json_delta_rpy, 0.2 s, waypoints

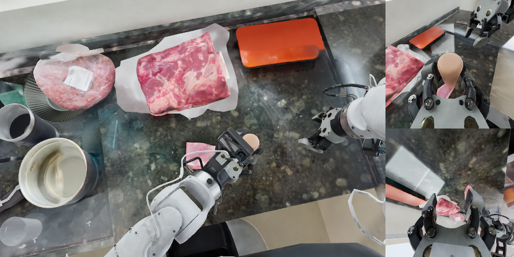R 332 -333 139, 12 18 -98, -81 58 1, 69. L 335 -169 169, 51 -82 -25, -85 -53 0, 45. Camera 212 1 845, 26 -6 -96, -21 -98 0

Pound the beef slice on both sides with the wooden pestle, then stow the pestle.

{"right": {"rotation": {"roll": 0.0, "pitch": 0.0, "yaw": 0.1}}, "left": {"position": {"x": -2.6, "y": -0.1, "z": -23.5}, "rotation": {"roll": 0.3, "pitch": 0.3, "yaw": -0.1}, "grip": 0.00}}
